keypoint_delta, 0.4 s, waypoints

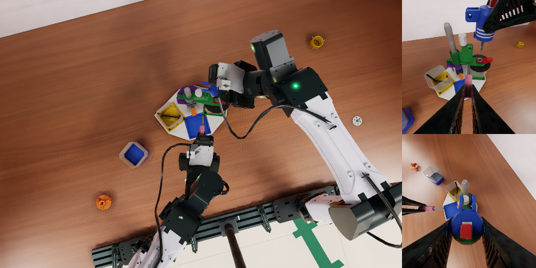R 48 683 145, -69 72 6, 8 -1 100, 44. L 3 736 23, 8 50 86, 100 -2 -8, 12. Camera 888, 0 100 4, 100 0 0

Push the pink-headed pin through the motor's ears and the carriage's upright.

R501505497501500508499501488 L500500500488500501512500499
